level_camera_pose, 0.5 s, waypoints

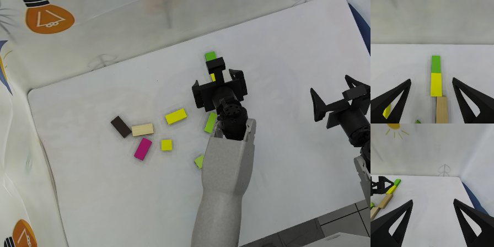R 353 1106 289, -32 37 87, 94 -1 35, 89. L 74 1196 335, -18 69 70, 96 -4 29, 89. Camera 1251, 0 98 18, 100 0 0
R588776322468537587594499535089 L518799334482569570596496529089

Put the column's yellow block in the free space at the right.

L521800336482572567596500527089
